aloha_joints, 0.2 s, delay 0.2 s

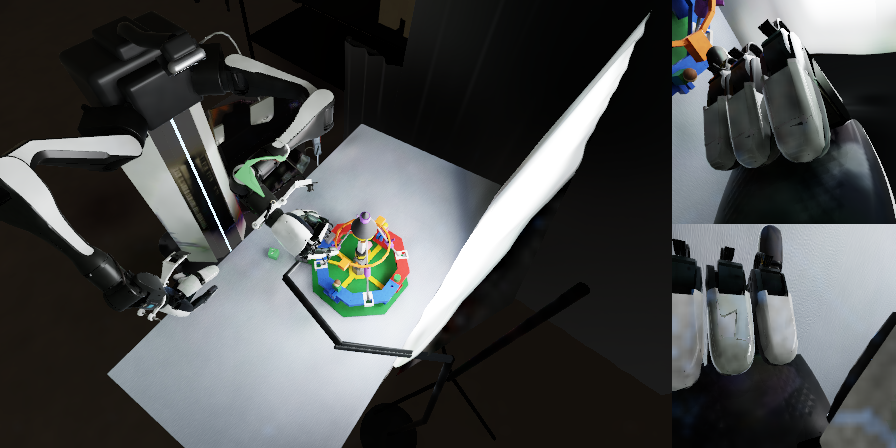R joints -60 -27 52 62 -40 13, 277 -218 125, 50 82 -29, 20 22 96, 91, tips 35 125 70, 36 8 77, 23 74 8, 39 72 -5, 53 72 -17. L joints 0 -103 59 69 86 43, 455 44 248, 11 46 -88, 94 -34 -6, 89, tips 24 -129 74, 26 -14 79, 20 -74 9, 32 -73 -5, 47 -73 -20. Camera 792 -290 1024, -36 40 -84, 74 67 0
[-0.008, -1.795, 1.037, 1.203, 1.497, 0.753, 0.94, 0.024, -0.129, 0.074, 0.026, -0.014, 0.079, 0.020, -0.074, 0.009, 0.032, -0.073, -0.005, 0.047, -0.073, -0.020, -1.055, -0.471, 0.907, 1.075, -0.690, 0.222, 0.96, 0.035, 0.125, 0.070, 0.036, 0.008, 0.077, 0.023, 0.074, 0.008, 0.039, 0.072, -0.005, 0.053, 0.072, -0.017]

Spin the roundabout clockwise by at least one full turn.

[0.045, -1.642, 0.950, 1.241, 1.420, 0.740, 1.00, 0.024, -0.129, 0.075, 0.026, -0.014, 0.079, 0.020, -0.074, 0.009, 0.032, -0.073, -0.005, 0.047, -0.073, -0.020, -1.055, -0.471, 0.907, 1.075, -0.690, 0.222, 1.00, 0.035, 0.125, 0.070, 0.036, 0.009, 0.077, 0.023, 0.074, 0.008, 0.039, 0.072, -0.005, 0.053, 0.072, -0.017]
